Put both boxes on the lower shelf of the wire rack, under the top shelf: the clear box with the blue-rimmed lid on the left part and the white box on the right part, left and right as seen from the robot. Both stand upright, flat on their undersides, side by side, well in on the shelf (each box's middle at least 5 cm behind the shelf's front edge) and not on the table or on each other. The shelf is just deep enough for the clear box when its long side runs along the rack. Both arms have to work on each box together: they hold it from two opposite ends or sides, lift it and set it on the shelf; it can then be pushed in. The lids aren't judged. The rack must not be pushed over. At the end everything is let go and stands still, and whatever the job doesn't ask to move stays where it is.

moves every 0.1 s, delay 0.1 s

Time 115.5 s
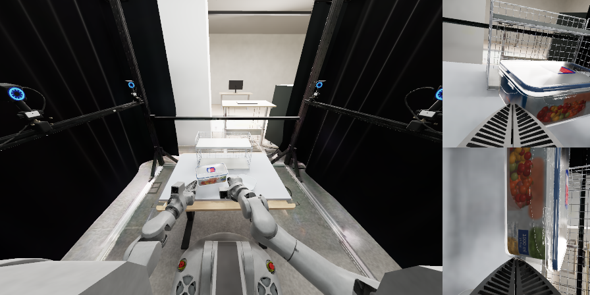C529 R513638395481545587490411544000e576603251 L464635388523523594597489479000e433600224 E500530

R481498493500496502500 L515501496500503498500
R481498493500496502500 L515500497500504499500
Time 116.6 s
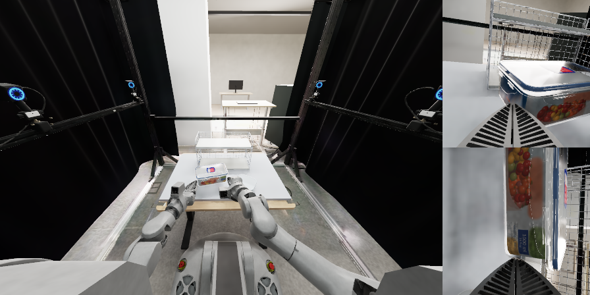C529 R512637396481545587491411544000e576603251 L464636388523523594597489479000e433600224 E500530

R480500501499500502500 L513500511500508498500
R479499508500502501500 L512499521500510499500
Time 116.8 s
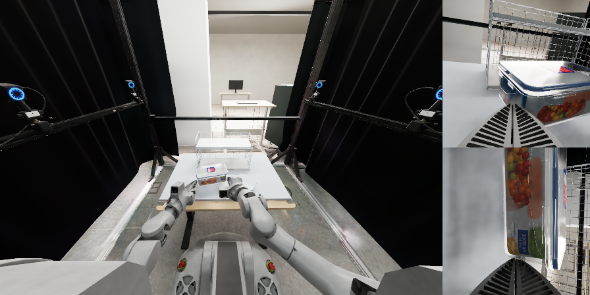C529 R512638397483545588492411544000e574604252 L464636391526523594596489476000e432600227 E500530

R478499513500504501500 L511499528500512499500
R477498518499505502500 L510498535500512499500
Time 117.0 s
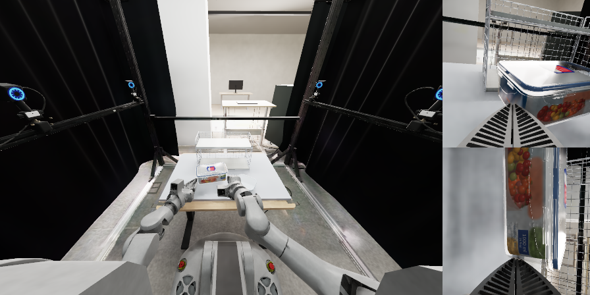C529 R512638400488545589494411544000e569604255 L463636396531524592595489471000e429600234 E500530

R477497522499505502500 L510497538500512498500
R477497525500504502500 L510499539500511498500
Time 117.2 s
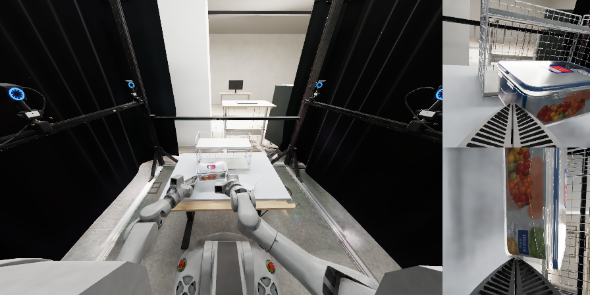C529 R512639405494546589497411546000e562603259 L463637404537524590593489465000e425600243 E500530

R476500526500503502500 L510500538500511499500
R477502530 L512502538501509499500
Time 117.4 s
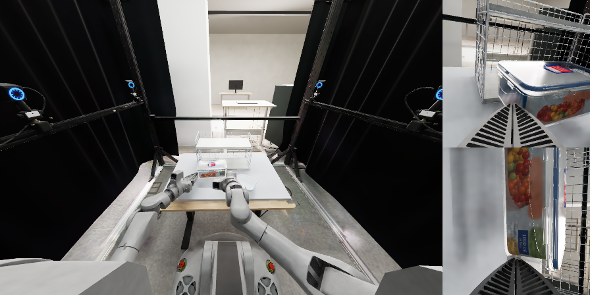C529 R511639409497546589498411546000e558602262 L462637410540524588592489462000e424600250 E500530

R480504534500499502500 L514504539501507499500
R481504534 L515506535501505499500
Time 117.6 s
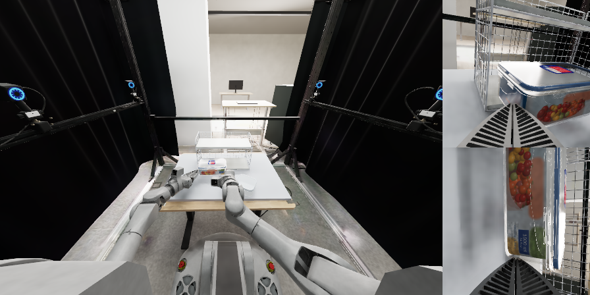C529 R511642417500546589500411546000e552600268 L462639420543524587590489458000e423597262 E500530

R479504532501497502500 L513506532501504499500
R480505527501497502500 L514507525500504499500
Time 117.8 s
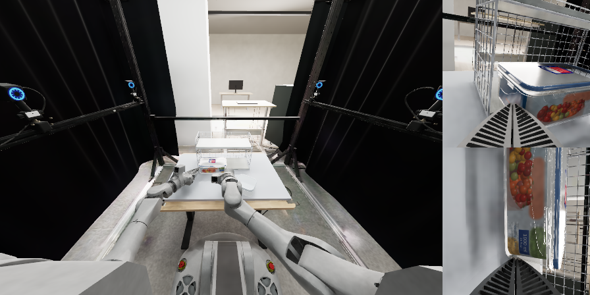C529 R511644424501546589500411546000e549597273 L462641427544524587590489458000e423595270 E500530

R480504522501496502500 L515507520500504499500
R480503514500496502500 L514506512500503499500
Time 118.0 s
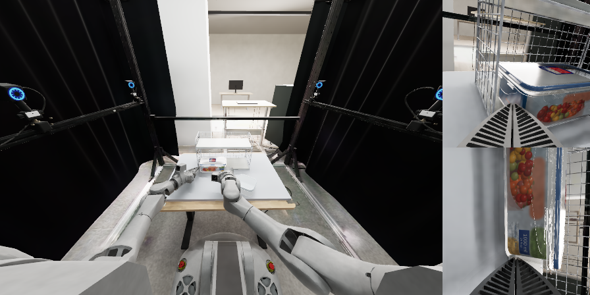C529 R511645427501545589500411545000e546596276 L462643431544524587590489457000e424594275 E500530

R481501508500496502500 L514505506500503499500
R481502503500496502500 L515506500500503499500
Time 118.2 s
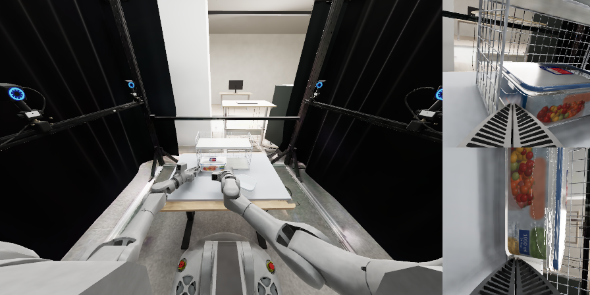C529 R511647430501545589500411545000e545594278 L462644434544524587590488458000e424592280 E500530

R481503500500496502500 L515508497500504500500
R481502499500497503500 L515506495500504500500
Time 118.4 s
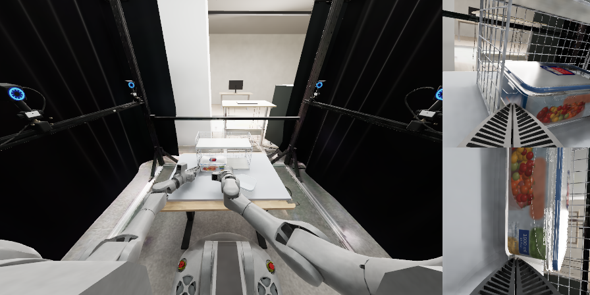C529 R511647431501545589500411545000e544594279 L462645434544523587590488458000e425592281 E500530

R480499499500497503500 L514503495500504500500
R480498498500496502500 L514502494500504499500
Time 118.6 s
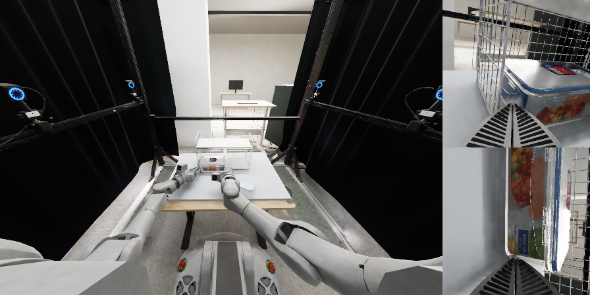C529 R511648431501545589500411545000e544594279 L462645435544523587590488458000e425591282 E500530

R481497498500496502500 L514502494500504499500
R481497498500496502500 L514502494499504500500
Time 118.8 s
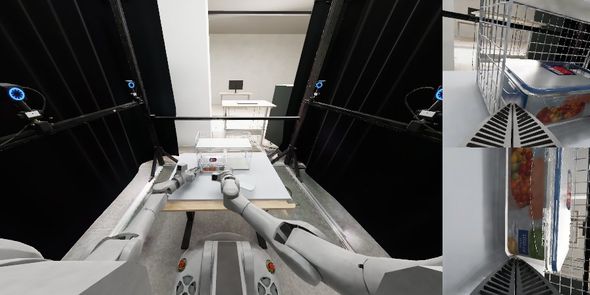C529 R511648431501545589500411545000e544594279 L462645434544523587590488457000e425591282 E500530

R480497498500496502500 L514502495499503500500
R480498498500496502500 L514502495500503500500
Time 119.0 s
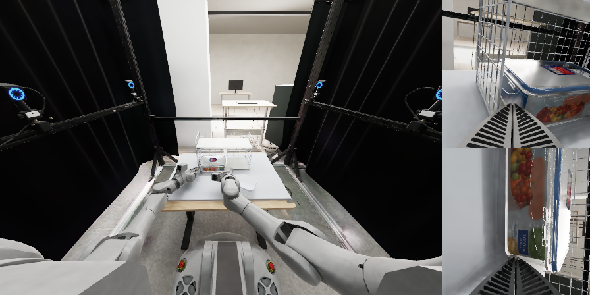C529 R511648431501545589500411545000e544594279 L462645435544523587590488457000e425591282 E500530

R480498498500496502500 L514504494500503499500
R480498498500496502500 L513504494499503499500
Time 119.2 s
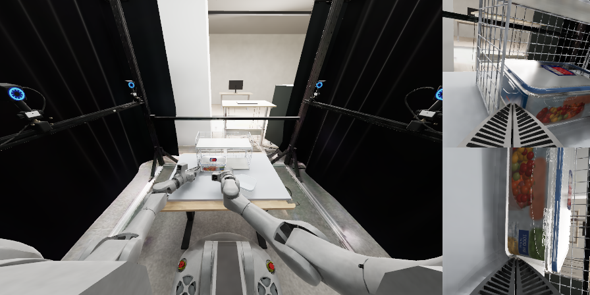C529 R511648431501545589500411545000e544594279 L462645435544523587590489457000e425591282 E500530

R480497498500496503500 L513503494499503499500
R480497498500496503500 L513502494499503500500
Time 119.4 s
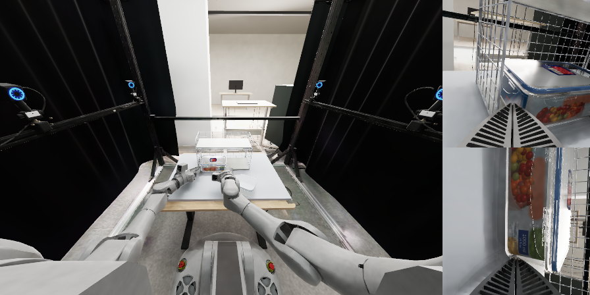C529 R511648431501545589500411545000e544594279 L463645435544523587590488457000e425592281 E500530

R480497498500496502500 L513503494500503500500
R480498497500496502500 L513503494500504499500
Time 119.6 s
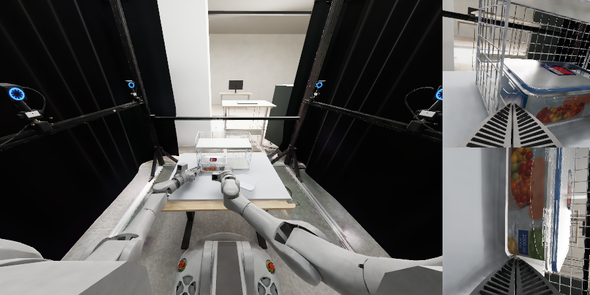C529 R511648431501545589500411545000e544594279 L463645435544523587590489458000e425592281 E500530

R480498497500496502500 L513504494499504499500
R480498498500496502500 L514502495499504500500
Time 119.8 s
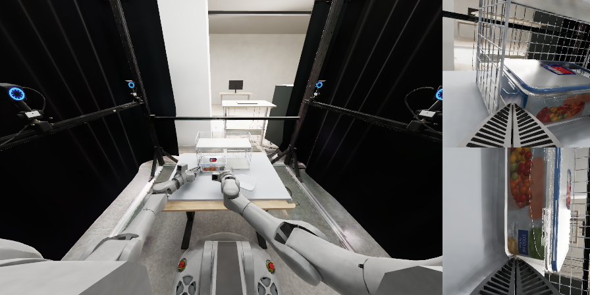C529 R511648431501545589500411545000e544594279 L462645434544523587590488457000e425592281 E500530

R480498498500496502500 L513502495500503500500
R480498497500496502500 L513501495500503500500
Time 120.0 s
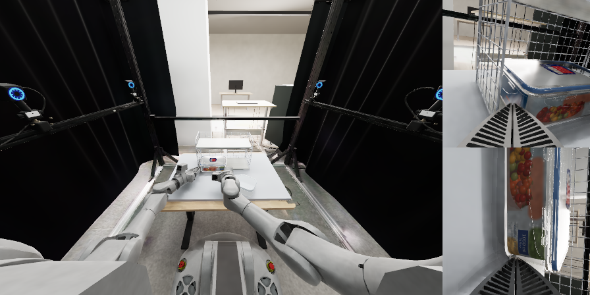C529 R511648431501545589500411545000e544594279 L462645434544523587590488457000e425591282 E500530

R480498497500496502500 L513502495500503499500
R488497498500496502500 L507503496499503499500
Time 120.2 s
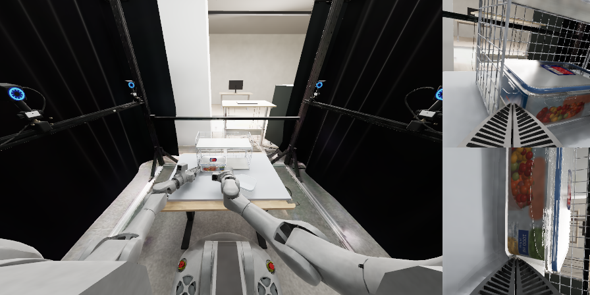C529 R511648431501545589500411545000e544594279 L462645435544523587590489457000e425591282 E500530

R496497498500496502500 L501502497499503499500
R500499497500496502500 L497501499500503500500
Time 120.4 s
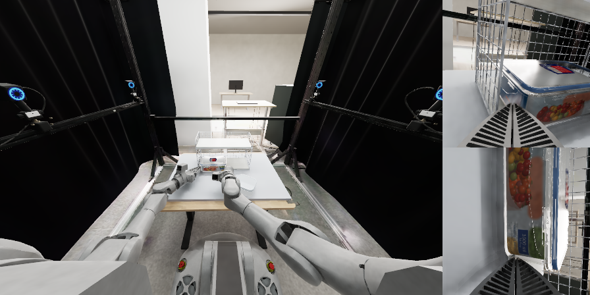C529 R512647431500544590500410544000e546594278 L462645434545523586589488456000e424591282 E500530

R504502497499497502500 L493501500
R504503492499498501500 L495499489500500500500
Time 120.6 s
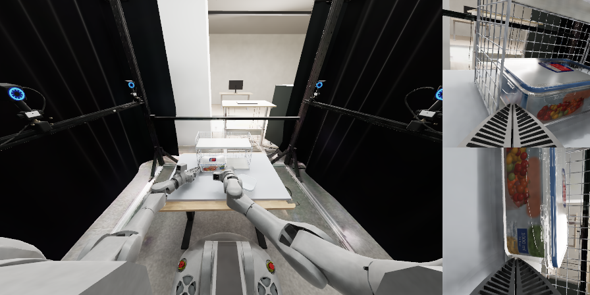C529 R512646431497544590499410544000e548595278 L462646434547523585588488455000e424591282 E500530

R503503487499497501500 L498498478500498500500
R496504483 L504504471
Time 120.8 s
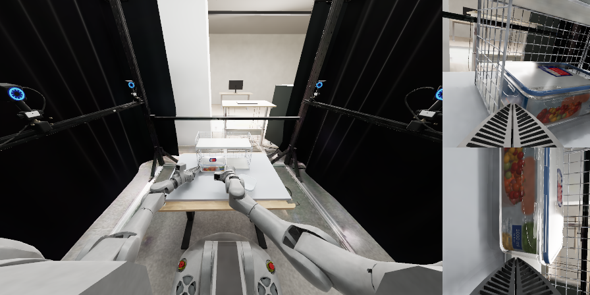C529 R512645430496544590500410544000e551597276 L461643431546522586589488456000e423592278 E500530

R491505481 L509507471
R480506486 L516505483
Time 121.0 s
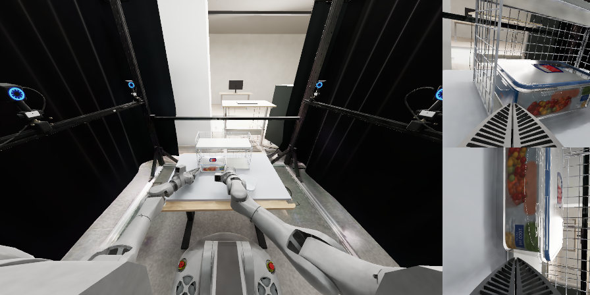C529 R511645427494544590499410544000e551598274 L463644426546523586589489456000e424595272 E500530

R474505493 L522504493
R479501504 L517503504
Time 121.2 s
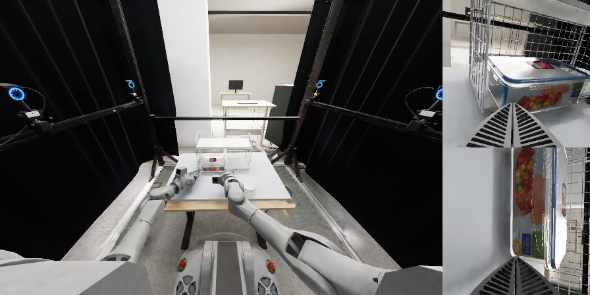C529 R506648425494545589499411545000e549597274 L467645425545523586589488456000e425596270 E500530

R489497513 L508502510
R496498519 L501501518
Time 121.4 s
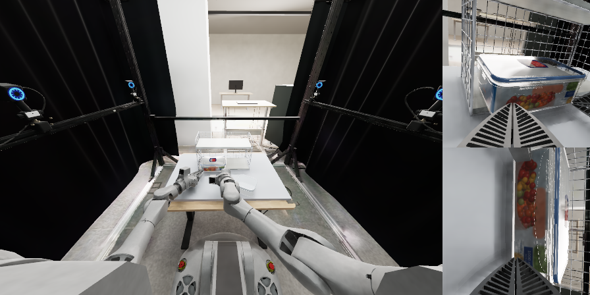C529 R504647427495545589498411545000e546596276 L469645426546523586589488456000e426596272 E500530

R497498523 L500500522
R498497524 L499499523
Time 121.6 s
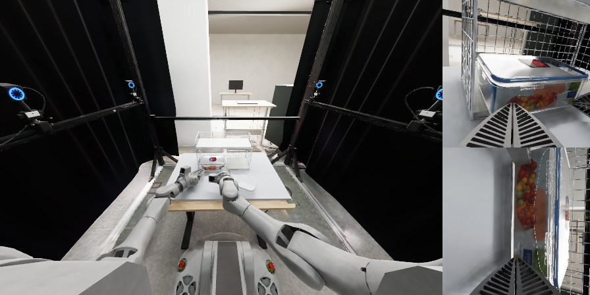C529 R504648431495545589498411545000e544593279 L469646430545523586589488456000e427594277 E500530

R497497523 L499498522
R497497518 L500498517
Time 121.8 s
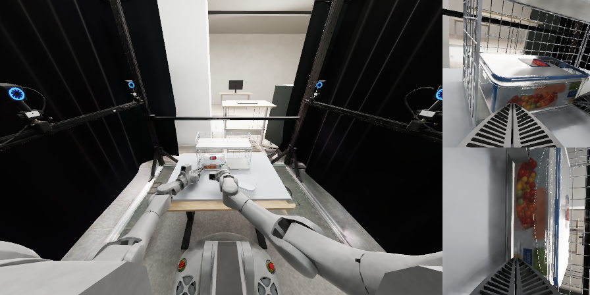C529 R504648434495545589498411545000e542591282 L469646434545523586589488457000e427593281 E500530

R497497513 L500498513
R497498507 L501499506
